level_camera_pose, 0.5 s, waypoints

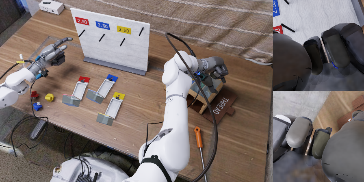R 360 761 520, 58 70 -41, -66 10 -75, 53, tips -18 -135 238, -16 -195 238, 4 -138 136, 28 -137 128, 37 -151 114. L -314 728 726, 98 -16 8, 1 47 89, 95, tips -67 117 222, -70 226 219, -24 140 125, -1 144 121, 16 150 113. Camera 901, 0 84 55, 100 0 0
R590690380558570459434510425053t500500500i500500500m500500500r500500500l500500500 L422682432598484508501547589095t500500500i500500500m500500500r500500500l500500500

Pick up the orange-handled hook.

R583692364538590478418522447040t502493498i502505499
